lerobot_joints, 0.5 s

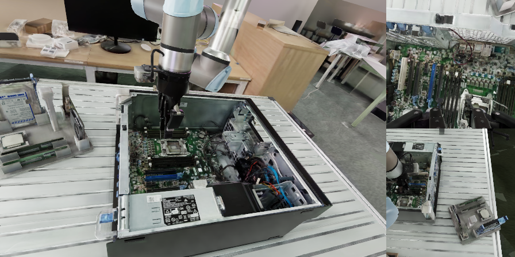R joints 50 -106 135 -127 -84 -137, 378 -110 143, 17 0 -98, -98 -12 -17, 32. Camera 769 -226 506, -69 34 -63, 25 94 23
{"j1.pos": 49.6, "j2.pos": -106.2, "j3.pos": 135.1, "j4.pos": -127.5, "j5.pos": -84.2, "j6.pos": -136.6, "grip.pos": 37}

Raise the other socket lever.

{"j1.pos": 50.8, "j2.pos": -92.9, "j3.pos": 142.2, "j4.pos": -147.9, "j5.pos": -84.4, "j6.pos": -135.3, "grip.pos": 37}
